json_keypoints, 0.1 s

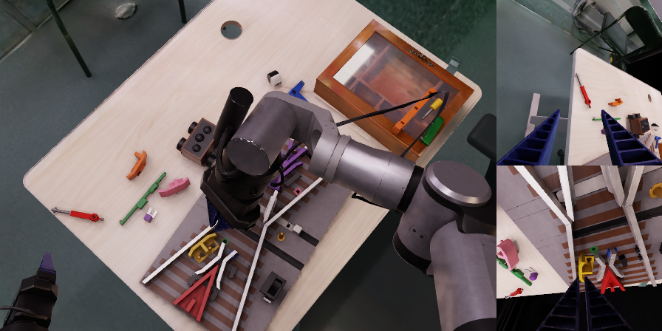R 391 -112 75, -7 33 -94, -98 -20 0, 10. L 455 185 127, 79 -18 -59, 31 -72 62, 56. Camera 169 -56 1024, 29 -16 -94, -48 -88 0
{"right": {"points": [399.6, -151.7, 187.7, 405.7, -108.6, 74.9, 376.8, -114.5, 74.9]}, "left": {"points": [360.8, 206.5, 198.3, 466.8, 158.3, 150.7, 443.4, 212.4, 103.5]}}

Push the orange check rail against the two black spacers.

{"right": {"points": [397.7, -156.2, 214.4, 407.3, -114.0, 101.5, 377.8, -120.8, 100.5]}, "left": {"points": [369.0, 194.8, 201.6, 471.9, 142.3, 151.7, 452.4, 200.8, 107.6]}}
